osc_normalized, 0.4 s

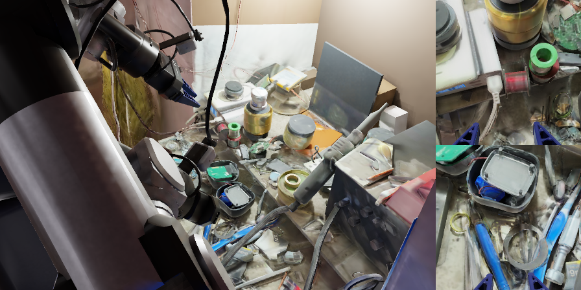R 254 -120 101, 57 29 -77, 48 -88 3, 26. L 368 147 159, 67 -19 -71, -28 -96 -1, 39. Camera -5 -621 779, 37 65 -67, 87 -49 0

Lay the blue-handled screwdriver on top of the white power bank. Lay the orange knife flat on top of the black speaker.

[-0.025, 0.010, -0.063, -0.012, -0.057, 0.161, 0.51, -0.247, 0.113, -0.079, 0.018, 0.042, -0.147, 0.26]
